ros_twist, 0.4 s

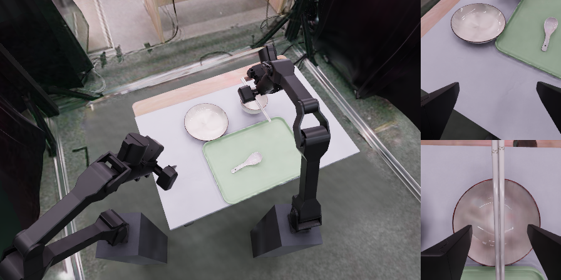R 492 -218 119, 33 13 -94, 35 -94 0, 59. L 190 136 197, 50 -46 -73, -67 -74 1, 86. Camera -145 6 939, 47 -3 -88, -6 -100 0

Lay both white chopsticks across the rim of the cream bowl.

right_twist: {linear: {x: -0.145, y: -0.055, z: 0.182}, angular: {x: 0.08, y: -0.32, z: -0.32}}
right_gripper: {position: 0.060}
left_twist: {linear: {x: 0.000, y: 0.000, z: 0.000}, angular: {x: 0.00, y: 0.00, z: 0.00}}
left_gripper: {position: 0.086}
